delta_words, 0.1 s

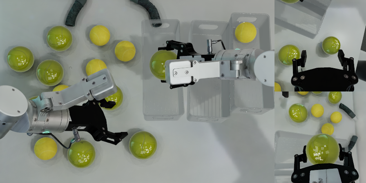R 60 712 274, -71 66 26, -9 -45 89, 63. L -56 724 152, 68 73 12, 37 -19 -91, 70. Camera 867, -1 96 28, 100 1 0

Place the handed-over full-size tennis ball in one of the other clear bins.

R right 44 down 7 away 35 cw 10 tipright 5 close 13 L right 18 down 41 near 44 tipaway 5 cw 2 tipleft 7 open 1
